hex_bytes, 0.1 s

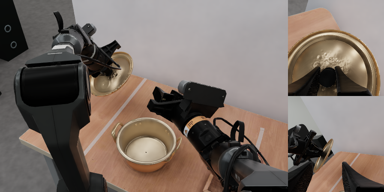R 52 431 497, -39 12 91, 83 47 30, 44. L -119 489 681, 20 78 60, 76 -51 41, 23. Camera 651, 0 66 75, 100 0 0

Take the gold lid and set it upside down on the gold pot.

8008008008008008008EF7A384D7CA7A77E57A1FFF
